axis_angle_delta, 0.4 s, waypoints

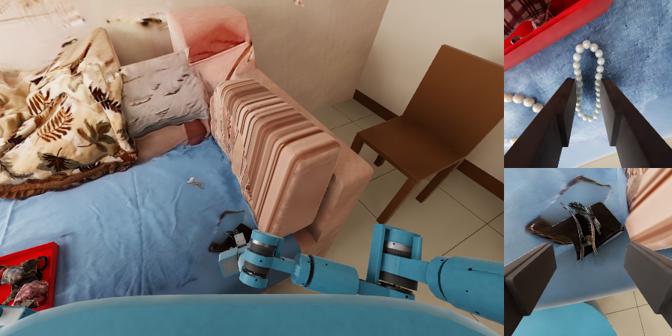R 395 18 111, 58 10 -81, 31 -94 10, 59. L 199 638 2, 0 0 -100, -5 -100 0, 21. Base. Camera 60 -1 859, 68 -2 -74, -1 -100 1

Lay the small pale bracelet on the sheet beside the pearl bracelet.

right position: 0.0 0.0 0.0; rotation: 0.93 -0.04 -0.36 0.1; gripper: 5.8
left position: -0.1 0.0 -0.2; gripper: 4.2
base: 0.0 0.0 0.0
